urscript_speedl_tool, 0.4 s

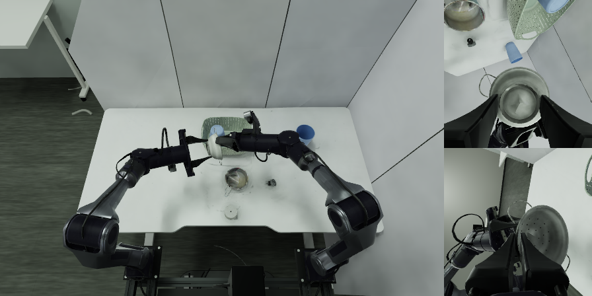R -14 723 424, -92 32 25, 36 91 18, 6. L -65 765 415, 84 38 39, -21 -44 87, 52. Camera 1015, -1 88 48, 100 1 0

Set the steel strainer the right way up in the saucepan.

speedl(in_tool([-0.020, 0.005, -0.008, -0.06, -0.08, -0.04]), a=5) # right
rq_move(255) # right
speedl(in_tool([-0.041, 0.032, -0.082, -0.09, -0.05, 0.11]), a=5) # left
rq_move(70) # left
